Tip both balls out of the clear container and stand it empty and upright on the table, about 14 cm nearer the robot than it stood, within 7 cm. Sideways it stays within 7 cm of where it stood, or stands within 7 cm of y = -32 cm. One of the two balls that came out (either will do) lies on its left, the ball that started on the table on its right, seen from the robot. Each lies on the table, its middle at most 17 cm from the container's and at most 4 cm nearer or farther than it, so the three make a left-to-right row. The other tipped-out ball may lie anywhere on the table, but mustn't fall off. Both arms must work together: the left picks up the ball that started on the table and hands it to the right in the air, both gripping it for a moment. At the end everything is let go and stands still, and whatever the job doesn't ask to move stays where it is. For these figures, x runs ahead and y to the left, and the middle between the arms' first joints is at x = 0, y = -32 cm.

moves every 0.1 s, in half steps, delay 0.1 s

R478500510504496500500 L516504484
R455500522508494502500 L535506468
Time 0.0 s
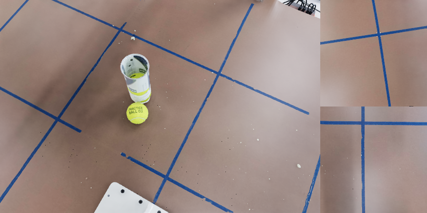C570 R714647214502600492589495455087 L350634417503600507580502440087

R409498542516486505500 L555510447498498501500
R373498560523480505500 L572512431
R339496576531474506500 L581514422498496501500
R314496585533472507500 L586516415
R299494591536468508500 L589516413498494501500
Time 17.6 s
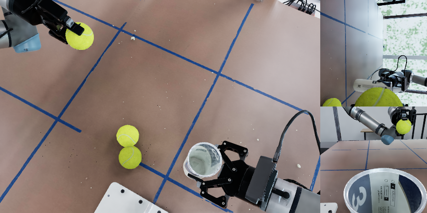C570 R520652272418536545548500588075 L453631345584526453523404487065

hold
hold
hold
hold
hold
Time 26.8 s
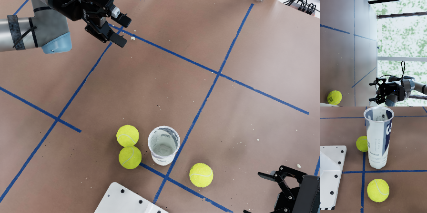C570 R550649253444577531548500588087 L485614334585526453522403488087

R504498500
hold
hold
hold
hold
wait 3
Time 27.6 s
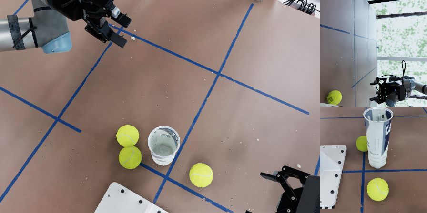C570 R551648253444577531548500588087 L485614334585526453522403488087

hold
hold
hold
hold
hold
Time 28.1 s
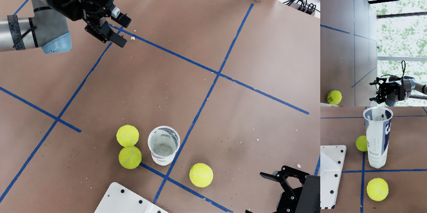C570 R551648253444577531548500588087 L485614334585526453522403488087

hold
hold
hold
hold
hold
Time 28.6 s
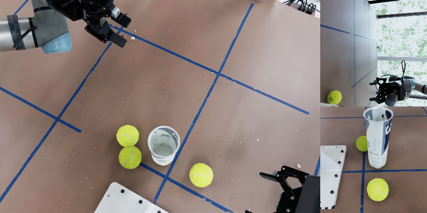C570 R551648253444577531548500588087 L485614334584526453522403488087

done
